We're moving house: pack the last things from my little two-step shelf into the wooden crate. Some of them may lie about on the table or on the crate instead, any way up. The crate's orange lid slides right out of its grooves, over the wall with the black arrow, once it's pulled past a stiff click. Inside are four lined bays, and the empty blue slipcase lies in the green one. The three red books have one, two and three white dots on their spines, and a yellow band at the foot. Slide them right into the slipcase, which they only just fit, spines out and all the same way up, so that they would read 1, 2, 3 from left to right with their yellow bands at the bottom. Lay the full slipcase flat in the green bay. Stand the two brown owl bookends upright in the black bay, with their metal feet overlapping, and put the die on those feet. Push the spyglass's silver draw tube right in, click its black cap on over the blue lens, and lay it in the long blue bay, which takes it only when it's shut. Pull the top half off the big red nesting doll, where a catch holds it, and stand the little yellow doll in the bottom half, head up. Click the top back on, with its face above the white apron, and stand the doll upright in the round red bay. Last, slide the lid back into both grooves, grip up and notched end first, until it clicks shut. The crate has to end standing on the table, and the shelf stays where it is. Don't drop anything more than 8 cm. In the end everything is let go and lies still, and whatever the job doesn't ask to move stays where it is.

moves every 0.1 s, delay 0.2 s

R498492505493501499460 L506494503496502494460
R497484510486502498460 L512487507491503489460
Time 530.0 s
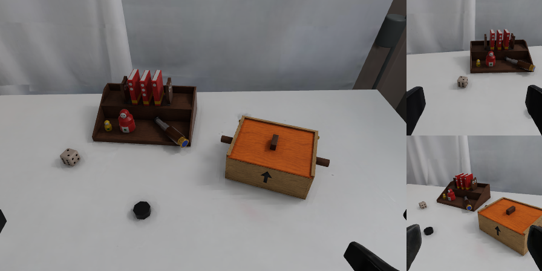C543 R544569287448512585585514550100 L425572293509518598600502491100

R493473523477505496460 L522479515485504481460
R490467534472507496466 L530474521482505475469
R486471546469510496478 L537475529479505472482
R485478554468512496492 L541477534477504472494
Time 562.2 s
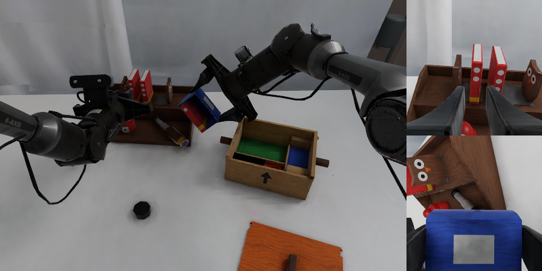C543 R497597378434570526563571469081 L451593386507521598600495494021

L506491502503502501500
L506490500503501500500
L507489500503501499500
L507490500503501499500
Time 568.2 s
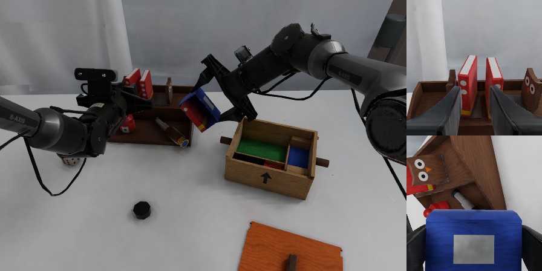C543 R497597378433570526563571469081 L453590389513517598599500486030

L491489509494511502500
L493492507494510502500
L494496505496505502500
L495499504497502501500
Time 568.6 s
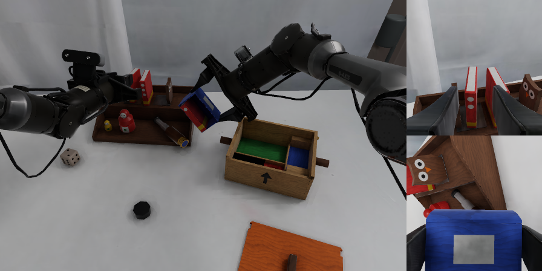C543 R497597378433570526563571469081 L450585392528523593596500471033

L495499503
L494499503
L494499503
L495499503
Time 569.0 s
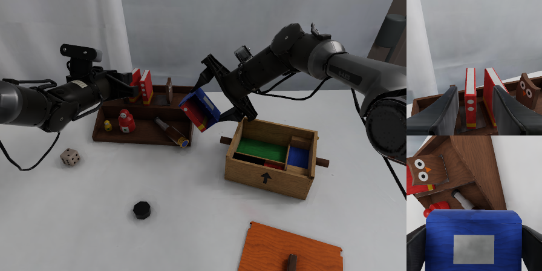C543 R497597378433570526563571469081 L450585392531525591595500468033

L496499502
L496500501
L497500501
L498500501
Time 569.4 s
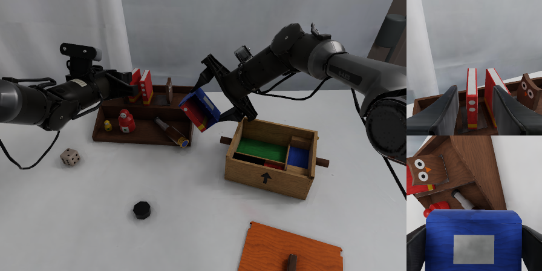C543 R497597378433570526563571469081 L450584393531526592595500468033

hold
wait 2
L505509505
L509517511499500501500
L510520515
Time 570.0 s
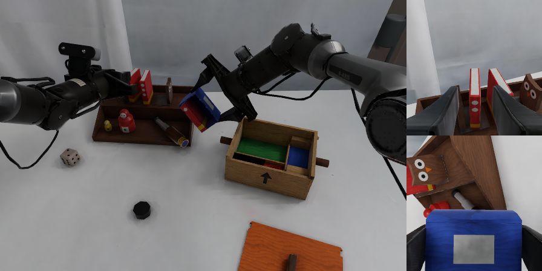C543 R497597378433570526563571469081 L449584393530526592595500469033

L510523516
L510521515
L509518514
L507513509
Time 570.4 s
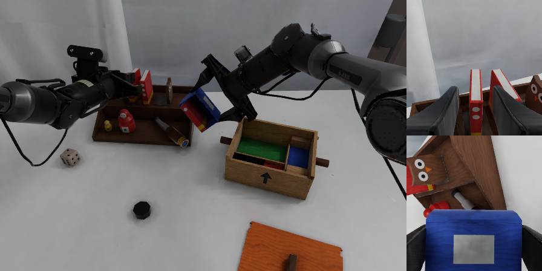C543 R497597378433570526563571469081 L451589399530526592595501469033

L506510504
L505508500
L504507499
L502503500500501499500
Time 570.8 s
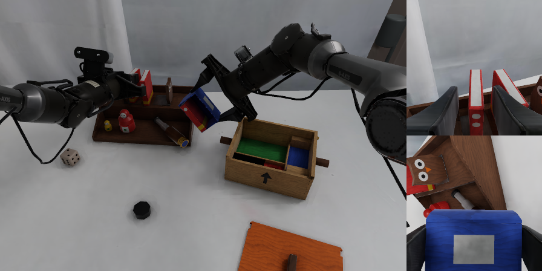C543 R497597378433570526563571469081 L451590401529526592595501469033

L500499500
L500499500500500500466
L500500500500500500466
L500499500501500500481
L499500500501500500486
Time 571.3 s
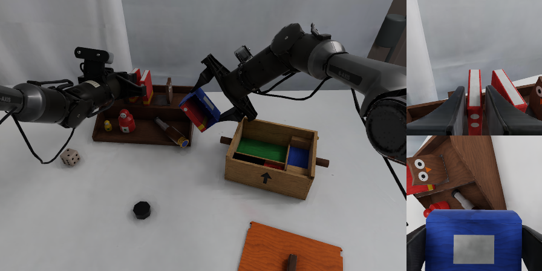C543 R497597378433570526563571469081 L452590401530526592595500469016

L500500500500500500486
L500500500500500500486
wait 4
R497500495501497499490 L500489500
R494499490503494497490 L501478499
R493499487504492497490 L501469499
R493500487504492497490 L501461499
R497501492503494497490 L502459498
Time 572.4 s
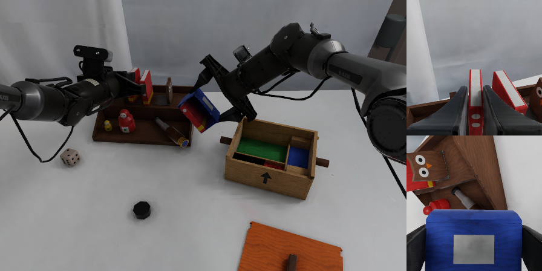C543 R496596376433570525565571473081 L451587401529527592595500470014

R499501496501497498490 L503460496
R500501498 L504459489501498498490
R501501499 L506456482502496496490
R501501499 L515458466499494492490
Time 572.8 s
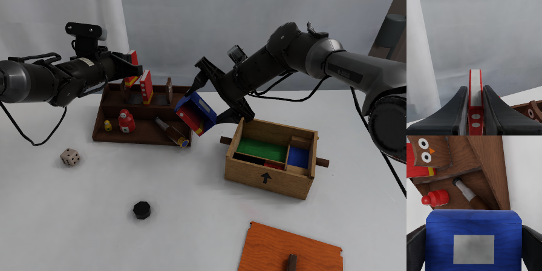C543 R495596374433571524567571477081 L451576401529526592595500470014

R501501499 L522464453496494489490
L530481441490495487490
L534494435487497486490
L531508430483497483490
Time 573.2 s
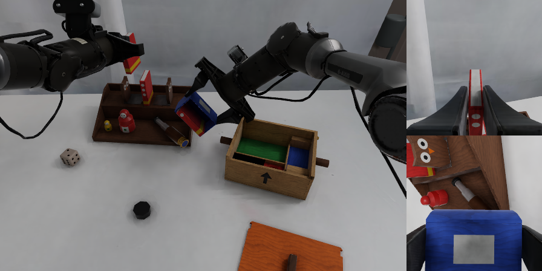C543 R495596374434571524567570477081 L456563390525525594597491476014

L527516428481497481490
L530525431479496476490
L535532436478496473490
L543540450479495473490
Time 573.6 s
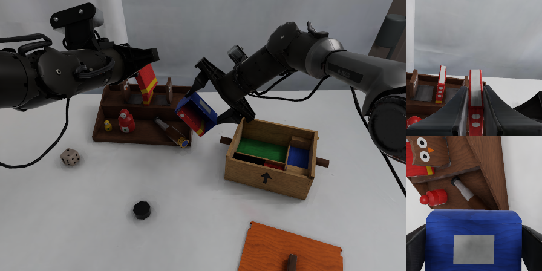C543 R495596374434571523568570477081 L467564365527537589593465486014

L547545461480494475490
L543542477484493479490
L537541488486493483490
L521531504491495490490
